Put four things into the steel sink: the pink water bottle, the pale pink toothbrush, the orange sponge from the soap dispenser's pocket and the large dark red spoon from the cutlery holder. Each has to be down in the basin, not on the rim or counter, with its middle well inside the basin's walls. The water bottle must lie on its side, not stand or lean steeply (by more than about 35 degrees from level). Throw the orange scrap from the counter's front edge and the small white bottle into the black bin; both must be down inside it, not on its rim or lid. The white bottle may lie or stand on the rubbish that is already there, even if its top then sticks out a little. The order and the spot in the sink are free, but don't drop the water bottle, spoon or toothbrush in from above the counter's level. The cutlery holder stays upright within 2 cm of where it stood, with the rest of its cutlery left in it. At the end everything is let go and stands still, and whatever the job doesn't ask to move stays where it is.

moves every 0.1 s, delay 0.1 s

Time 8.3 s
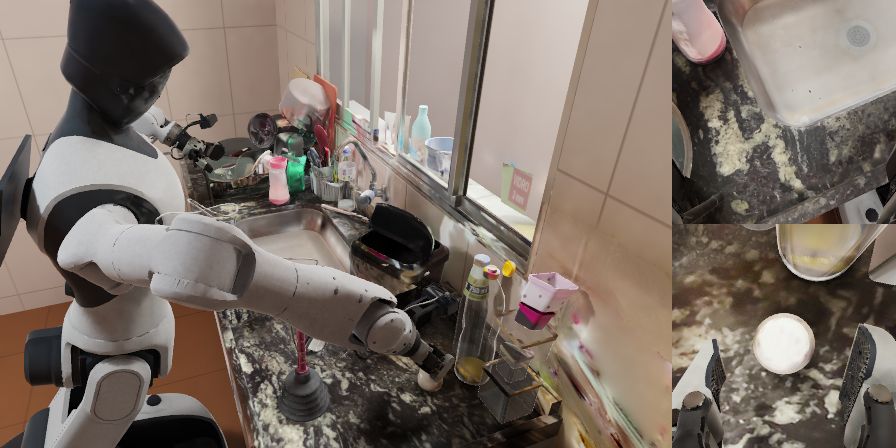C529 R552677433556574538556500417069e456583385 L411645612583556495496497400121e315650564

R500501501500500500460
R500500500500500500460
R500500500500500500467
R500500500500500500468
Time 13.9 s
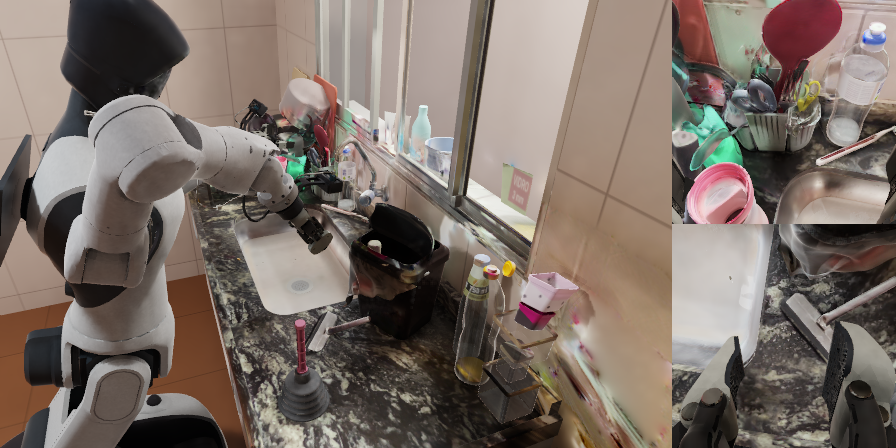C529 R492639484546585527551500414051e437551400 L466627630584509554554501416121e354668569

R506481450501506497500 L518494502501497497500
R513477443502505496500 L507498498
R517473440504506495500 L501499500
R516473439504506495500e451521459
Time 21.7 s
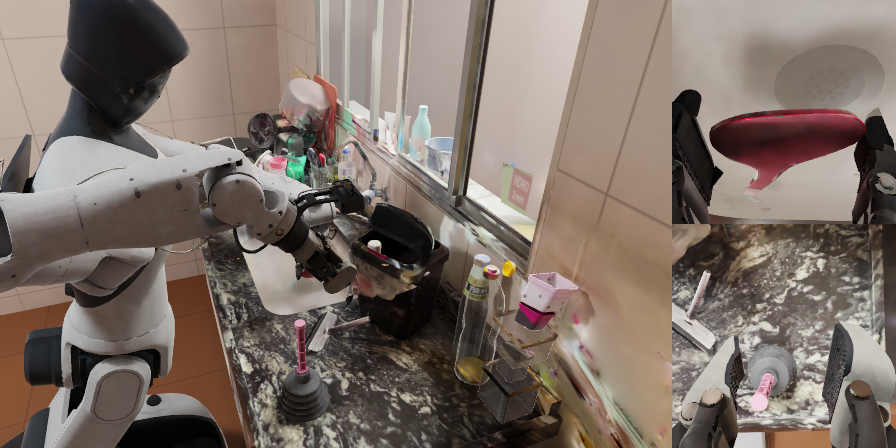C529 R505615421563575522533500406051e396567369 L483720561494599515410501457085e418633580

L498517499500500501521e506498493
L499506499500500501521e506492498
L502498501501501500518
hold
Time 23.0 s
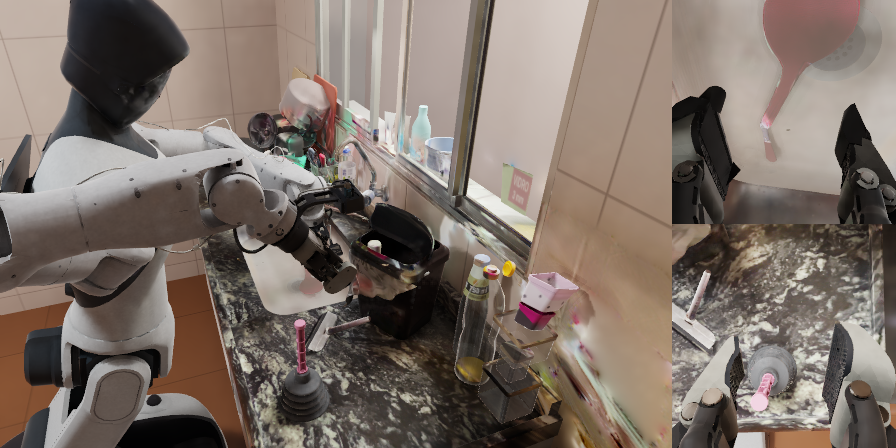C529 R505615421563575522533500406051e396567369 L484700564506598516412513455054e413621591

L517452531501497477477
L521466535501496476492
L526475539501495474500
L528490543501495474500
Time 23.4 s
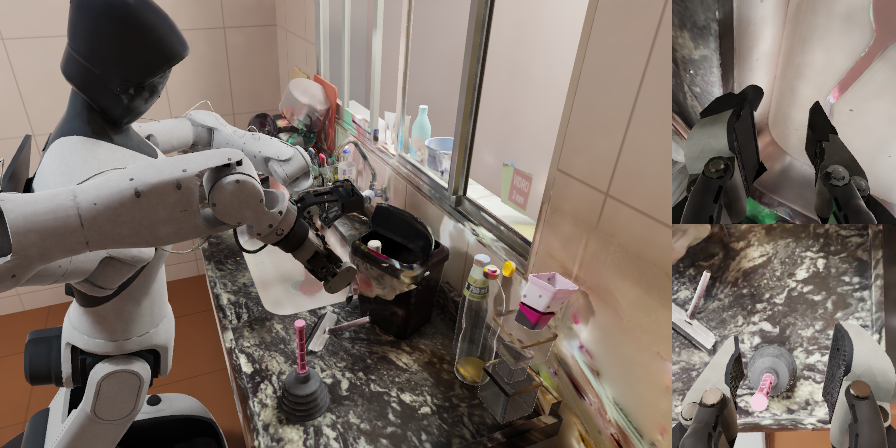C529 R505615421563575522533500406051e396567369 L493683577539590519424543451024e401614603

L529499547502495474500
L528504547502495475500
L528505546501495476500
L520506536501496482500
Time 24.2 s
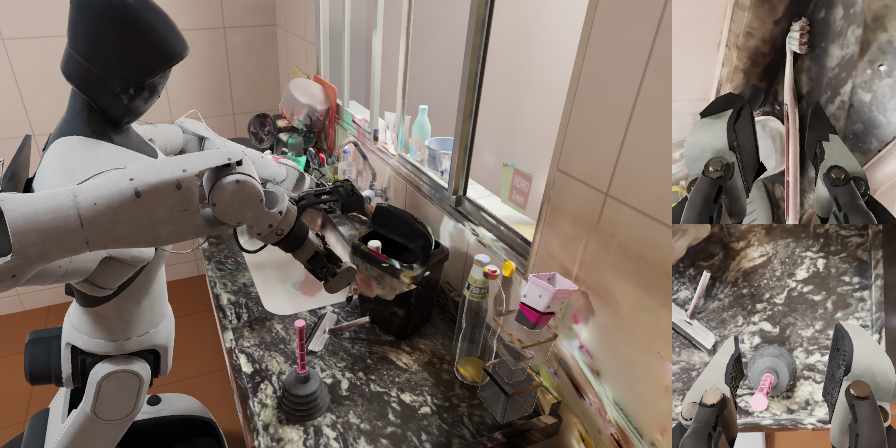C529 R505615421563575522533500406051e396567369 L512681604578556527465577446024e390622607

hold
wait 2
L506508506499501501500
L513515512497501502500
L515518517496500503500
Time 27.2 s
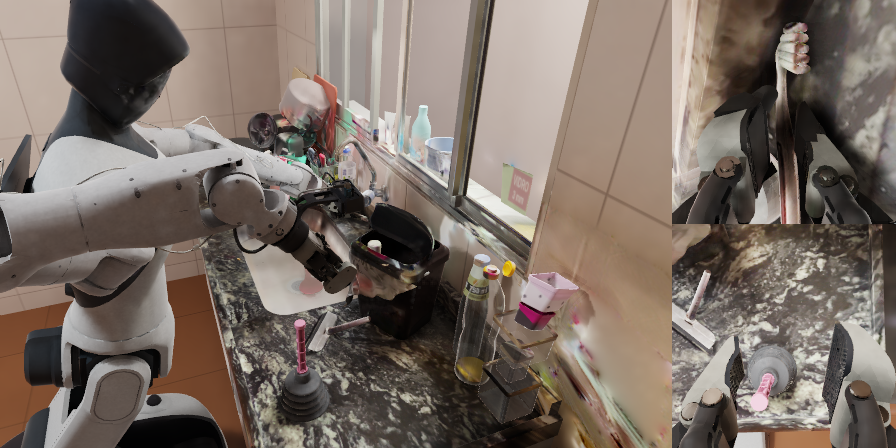C529 R505615421563575522533500406051e396567369 L519690611576561523460572443010e397624603

L487477479
L488480479
L490484484
L495490492
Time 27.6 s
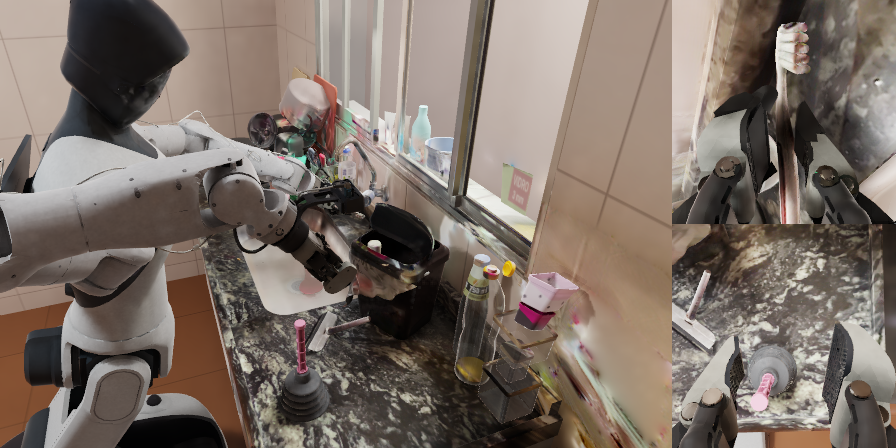C529 R505615421563575522533500406051e396567369 L514683604576561523460572443010e392622606

L499495498
L501497501
L501497502
L501497501
L501497501
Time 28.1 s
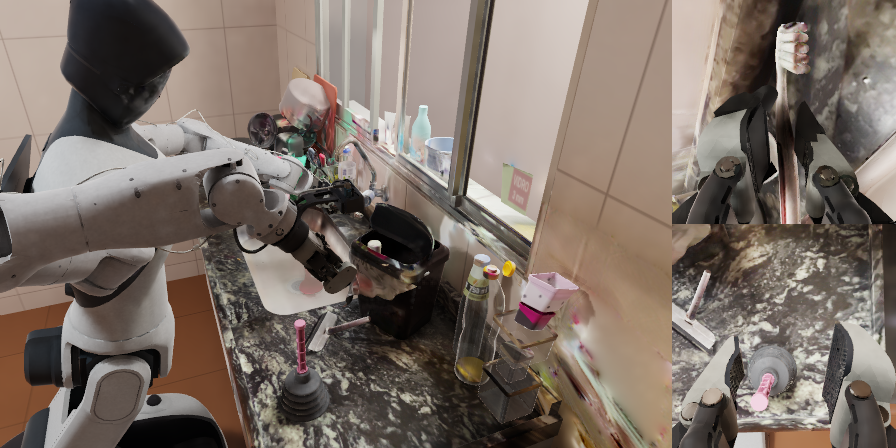C529 R505615421563575522533500406051e396567369 L514682602576560522460572443010e391621607

L500498501
hold
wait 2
L489501492498504502490
L477501484496508505490
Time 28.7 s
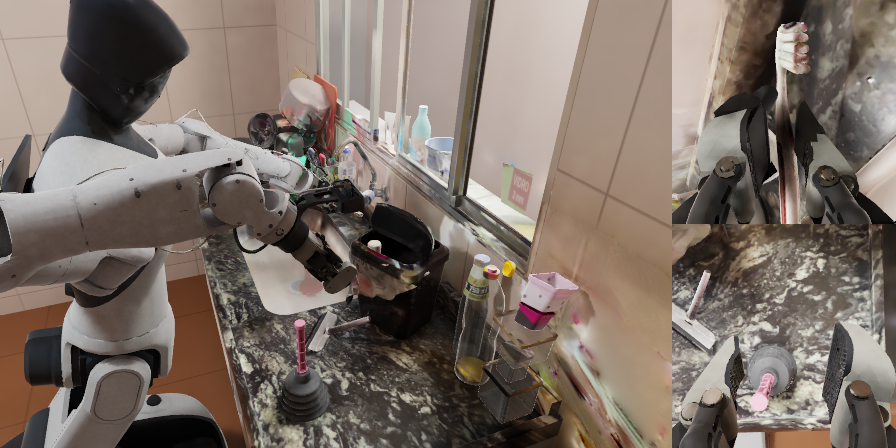C529 R505615421563575522533500406051e396567369 L513681602576561522460571443010e390621607

L462502474494514508490
L453502467492518510490
L455510471492517510490
L462517477492516509490e477500504
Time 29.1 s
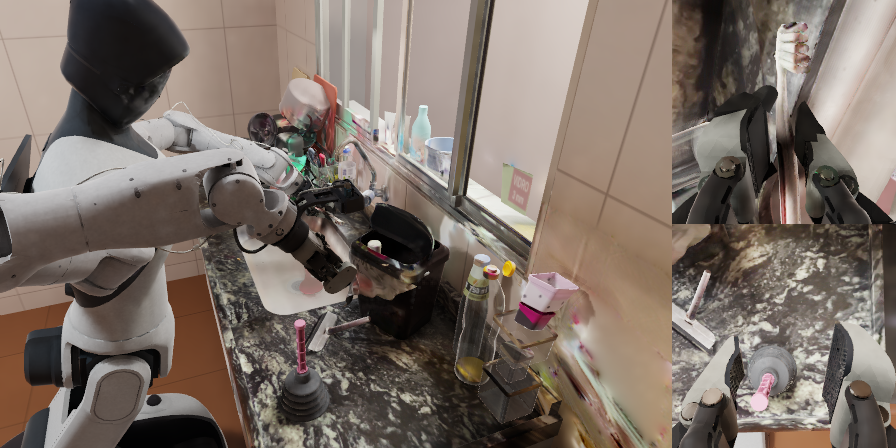C529 R505615421563575522533500406051e396567369 L497682591571571500440560447010e380617611

L473534486493515509490e490510500
L483545494493513508490
L491558501494512509490
L496566504495511508490
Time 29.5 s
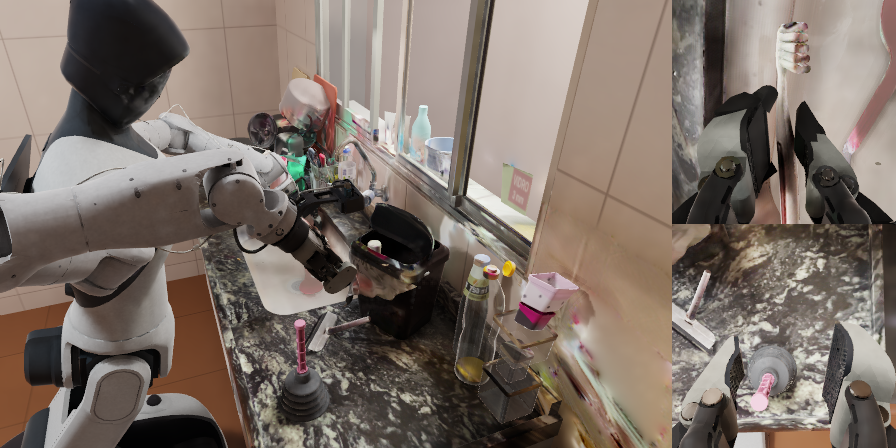C529 R505615421563575522533500406051e396567369 L488696585559577477423547457010e377620611

L498559505496507506490
L497550503497505505490
L498539501499503503490e514522487
L498533500e509520488
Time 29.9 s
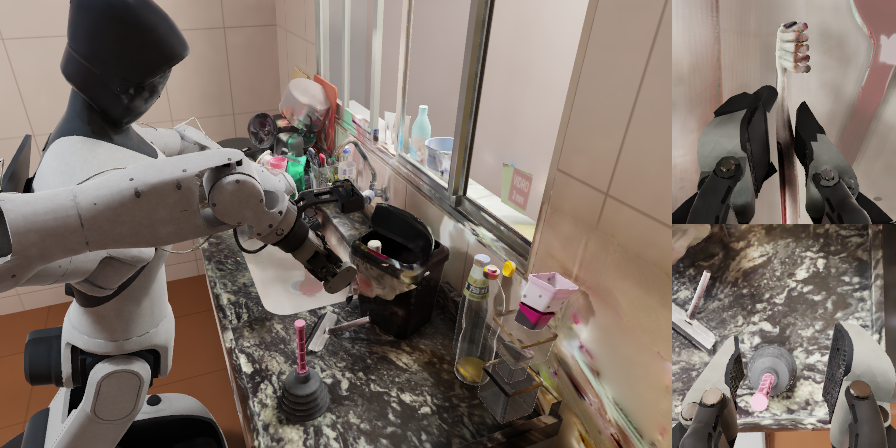C529 R505615421563575522533500406051e396567369 L488717587551580467416539463010e386627606

L498518498499500501522
L498507498499500501522
L499502499500501500518
L500502498
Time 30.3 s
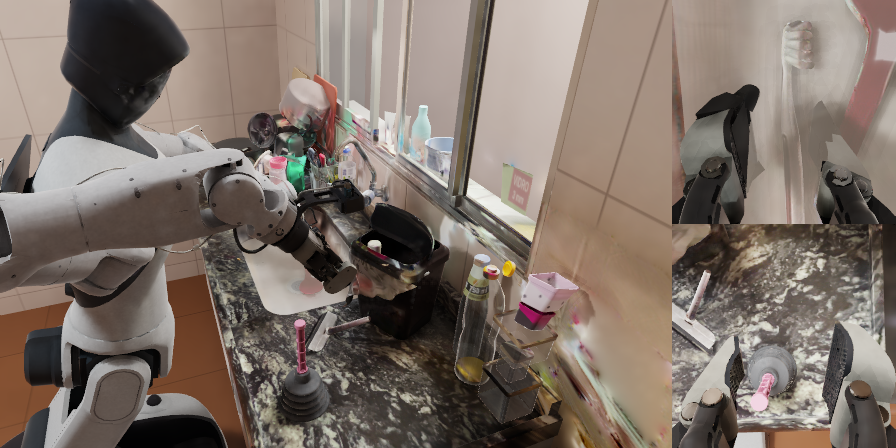C529 R505615421563575522533500406051e396567369 L487723587550580467415538464029e388631604

L499502499
L499502499
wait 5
L499486499
L498472499
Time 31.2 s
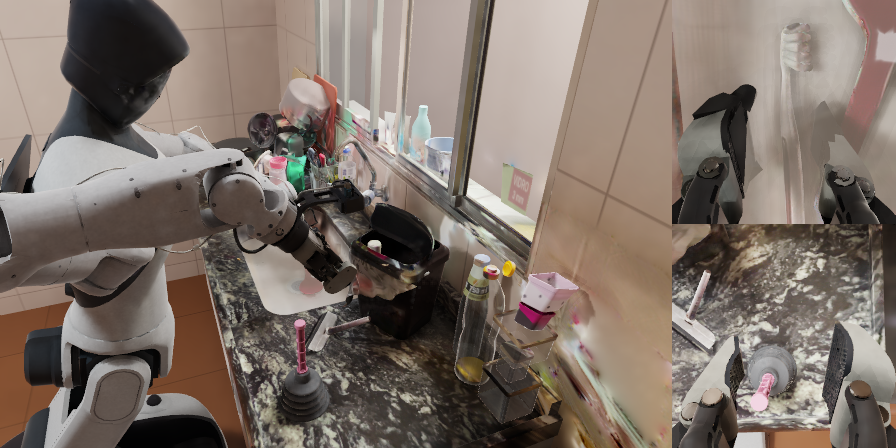C529 R505615421563575522533500406051e396567369 L487723586549580467414538464031e387631604

L496452503498494498540
L493440507497489496540
L485438510496482494539
L481440513495476492520
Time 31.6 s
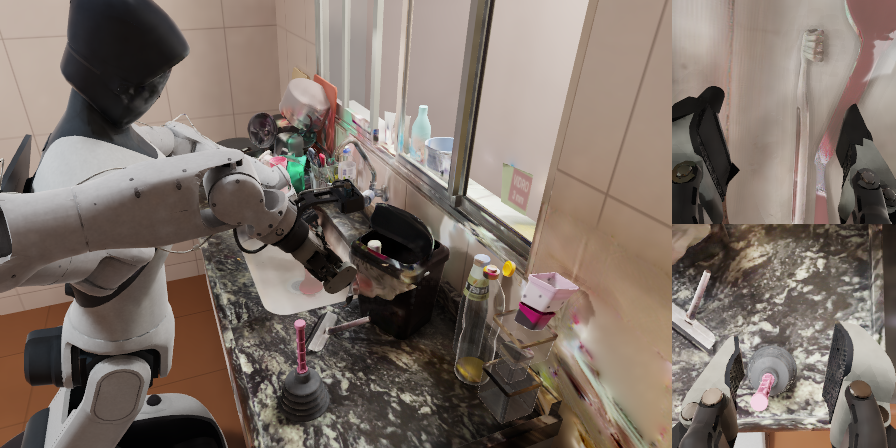C529 R505615421563575522533500406051e396567369 L484704588556578471421539453069e376623610

L475444513494474492509e444474508
L473445513493474492500e448472503
L474451513493474492500
L474458515494474493500
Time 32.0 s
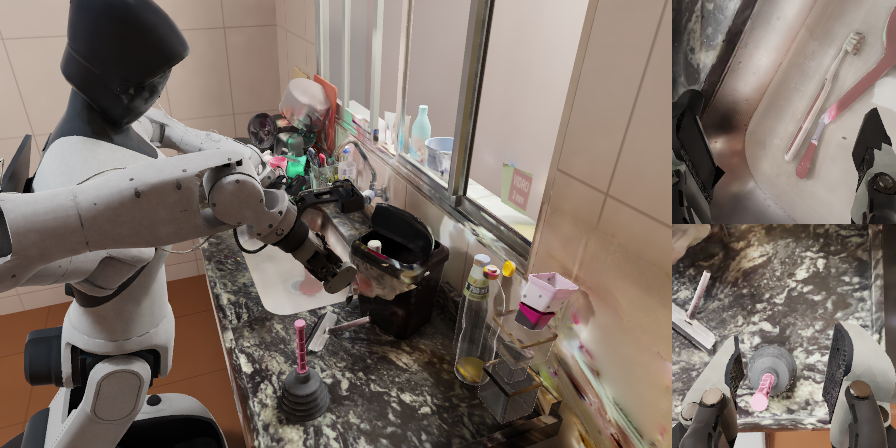C529 R505615421563575522533500406051e396567369 L476680594573567489451541423083e356612613

L475466515493474493500
L476471516493474493500
L476480517494474493500
L477485518494474492500
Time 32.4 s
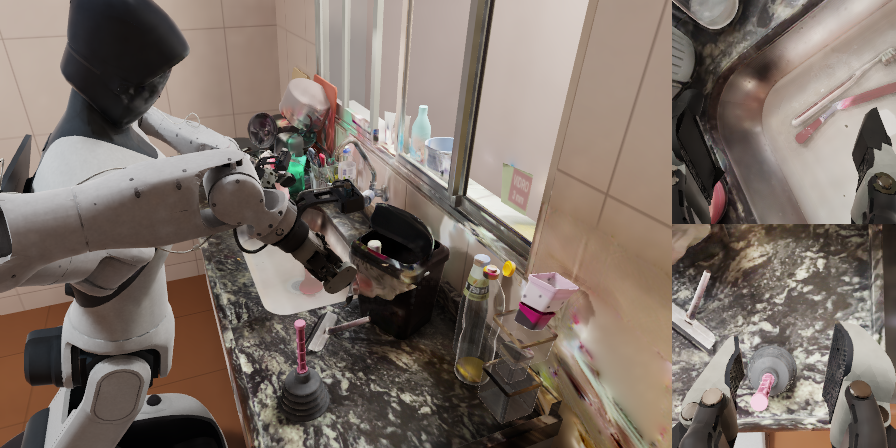C529 R505615421563575522533500406051e396567369 L467666603580558515491536407083e344601612

L477490517493474493500
L477491518493474493500
L478489518493474492500
L479489518493474492500
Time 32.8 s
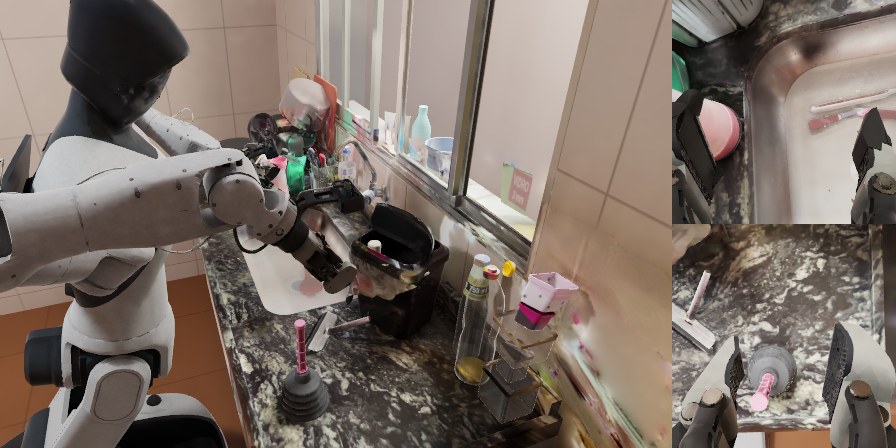C529 R505615421563575522533500406051e396567369 L457661612575552541533525409083e341597610

L479488519491477492500
L489493510494489495500
L497496504499497499500e500492499
Le502494500
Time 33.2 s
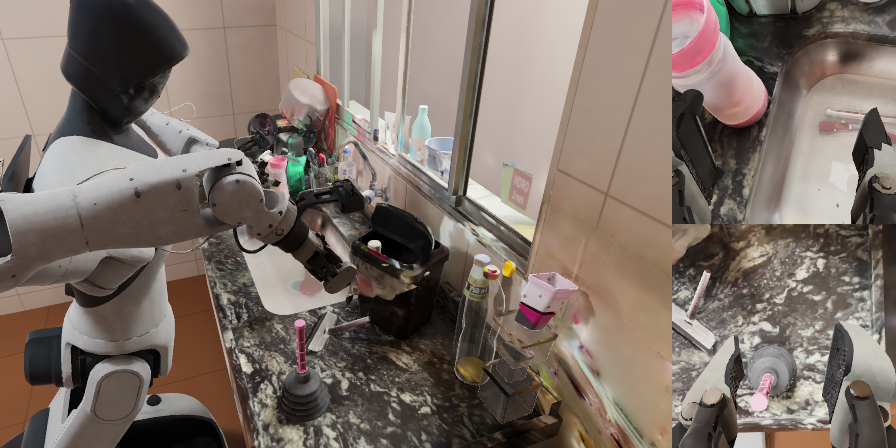C529 R505615421563575522533500406051e396567369 L451658618567550555557513419083e340596610

hold
hold
hold
hold
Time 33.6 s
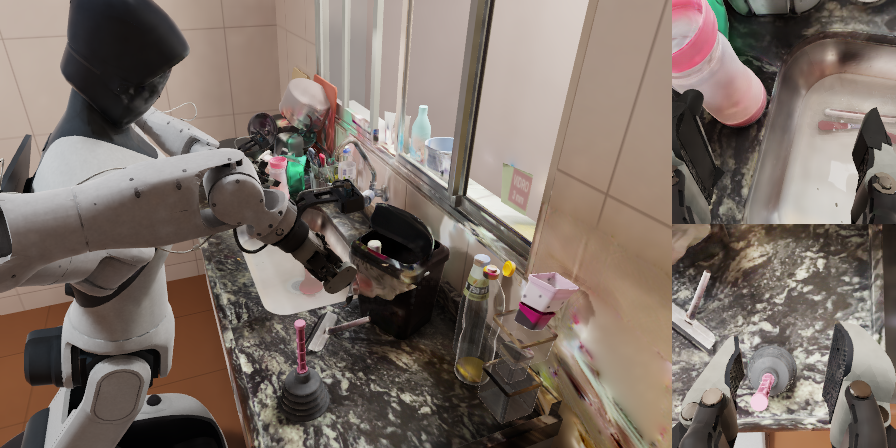C529 R505615421563575522533500406051e396567369 L451658618567550555557513419083e340594610

L485492514493486494500
L487494510496482496500
L493495507502488499500e550439499
L487495507499475498500e560451502
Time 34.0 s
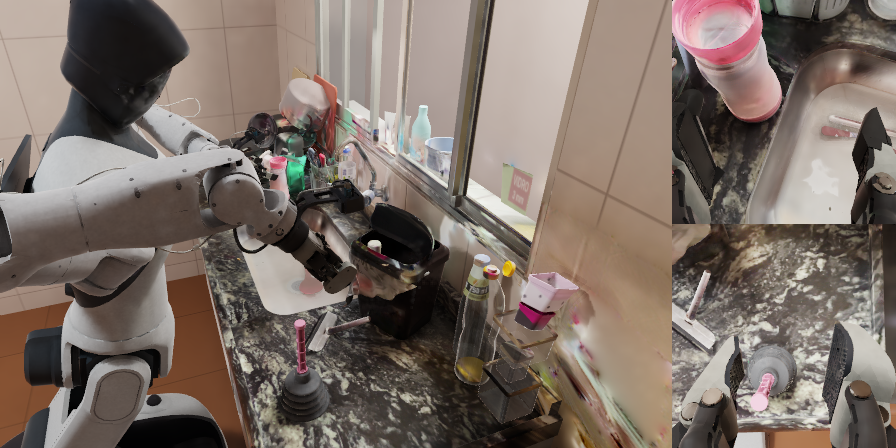C529 R505615421563575522533500406051e396567369 L447655623562550561567505426083e341588609

L488497504496474497500e556463502
L487497504496475497500e544478502
L491499501497483499500e531488502
L495501499499491500500e518494501
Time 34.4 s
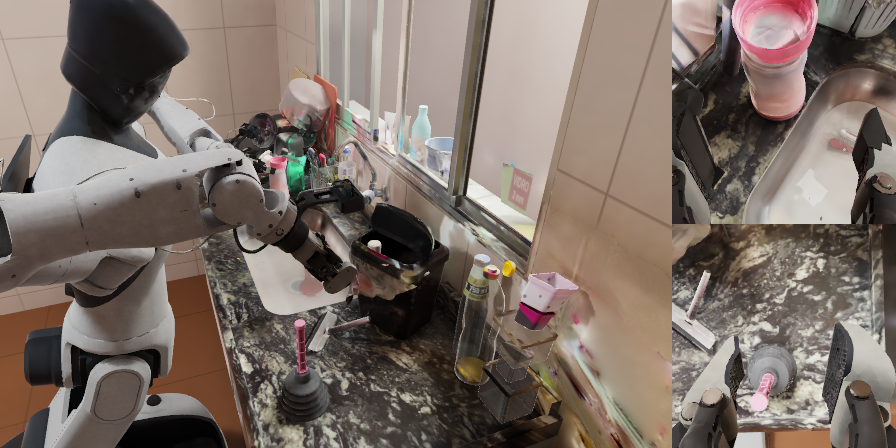C529 R505615421563575522533500406051e396567369 L443653626548550572583500445083e351577609

L501501498
hold
hold
hold
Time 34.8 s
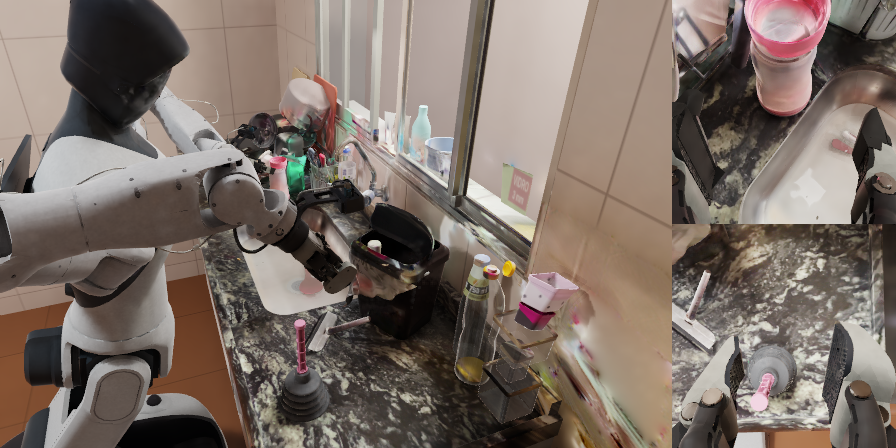C529 R505615421563575522533500406051e396567369 L442653626545550574586500448083e356576609

hold
L505506509
L510512517
L513516524e525489497
L515518525e532485495
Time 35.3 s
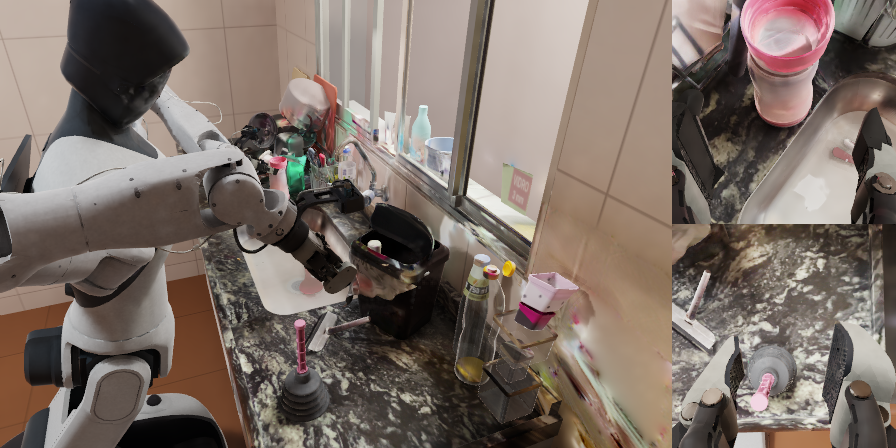C529 R505615421563575522533500406051e396567369 L445656630545550574586498449083e359577609

L514518527
L513519526
L512516522e526497497
L511513518e525495495
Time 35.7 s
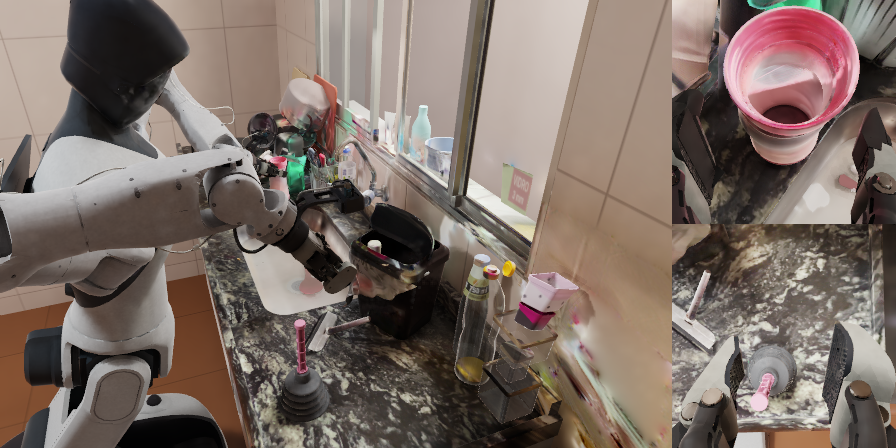C529 R505615421563575522533500406051e396567369 L451663641545550574586499449083e369574609

L506507510501501501460
L501503503500500501460
L500501500500500501460
L500501500500500500460
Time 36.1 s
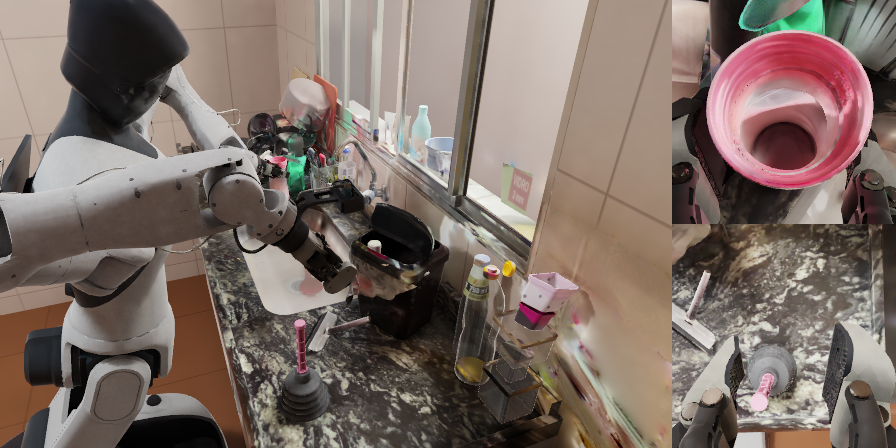C529 R505615421563575522533500406051e396567369 L453665644545550574586500448068e374573608

L500501500499500500460
L499502499499500500460
L500501499
hold
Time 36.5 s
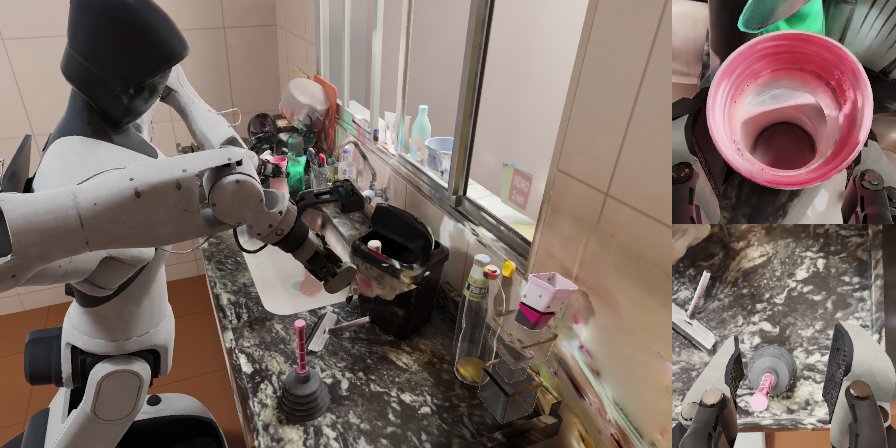C529 R505615421563575522533500406051e396567369 L454665645545550574586499448068e374573607

L497490488
L494478476
L495474470
L496476469e500478488
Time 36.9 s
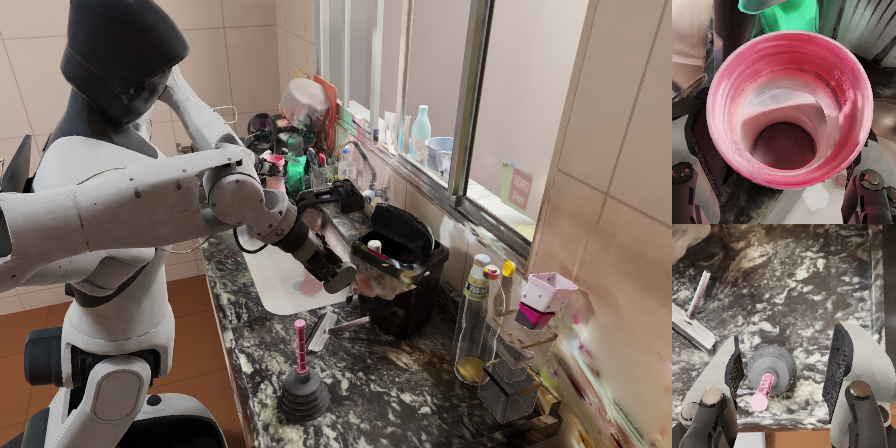C529 R505615421563575522533500406051e396567369 L451661638544551574586500449068e372571607

L498487481e506482490
L501493495
L501497502
L501497501
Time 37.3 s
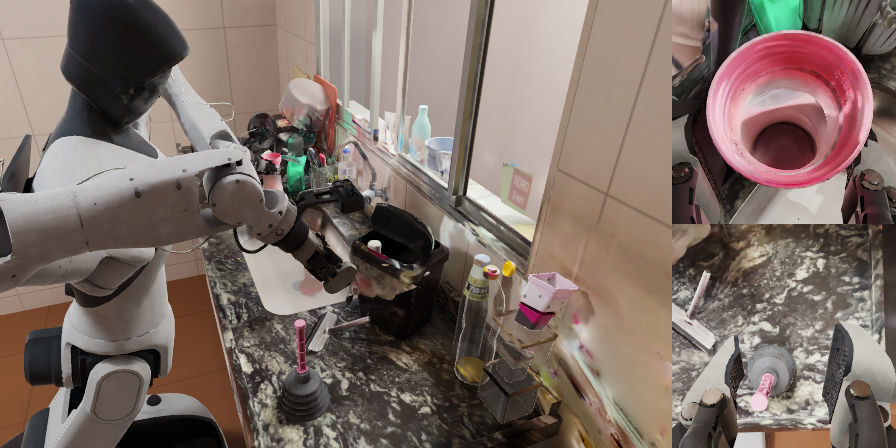C529 R505615421563575522533500406051e396567369 L450657632545551574586499449068e372566604

L501498501
L501498501
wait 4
L502502493499506503490
L504505486497513506490
L505508476494520510490e500473482
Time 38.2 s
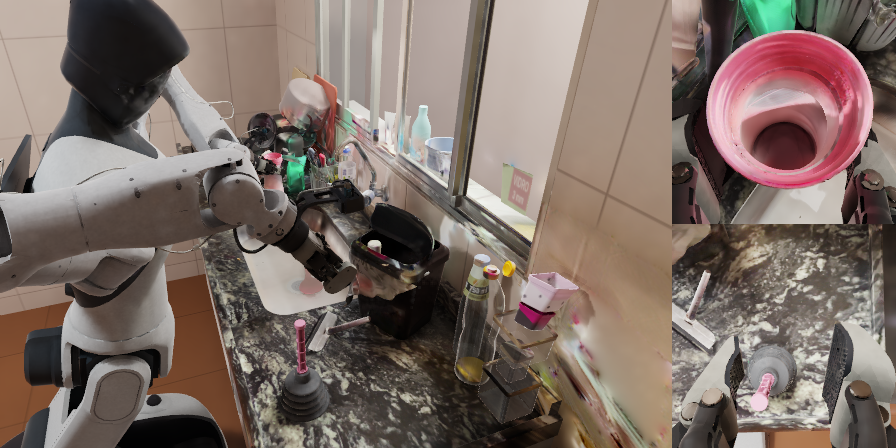C529 R505615421563575522533500406051e396567369 L451657630548553570582501443068e372564603

L506509471494524512490e501469477
L505508470494526513490
L505510469493527514490
L505509470494527514490
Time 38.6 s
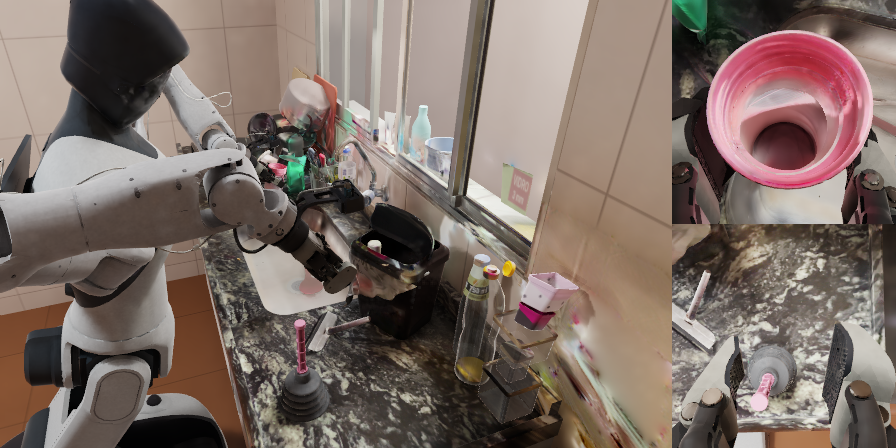C529 R505615421563575522533500406051e396567369 L454662616559568543555505417068e372554595

L506509471494527513490
L505511473495526514490
L504514474496525515490e515501498
L504519475499524516490e523506499
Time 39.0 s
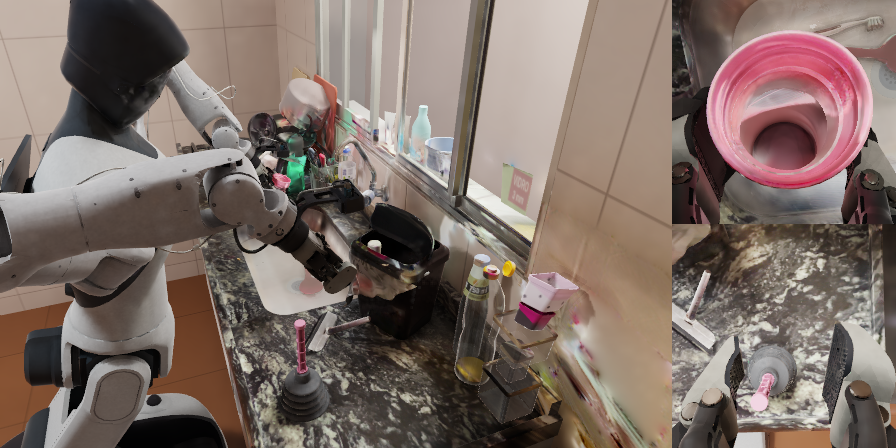C529 R505615421563575522533500406051e396567369 L456666603554583513517504402068e377549589

L504522478502523517490
L502528480506523520490
L500532483509522521490
L499534483510522521490
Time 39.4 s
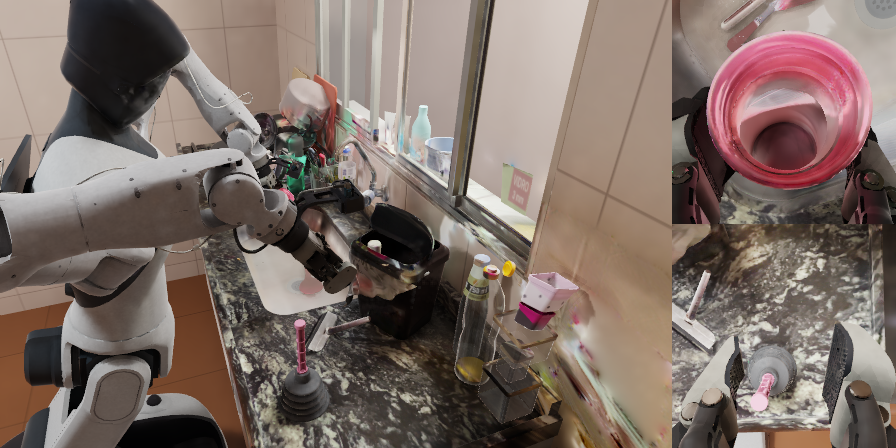C529 R505615421563575522533500406051e396567369 L457676595533595503482509402068e391552585

L499535483511522521490
L499535483511522521490e548526479
L498535483510521522490e545531479
L499535482510521521490
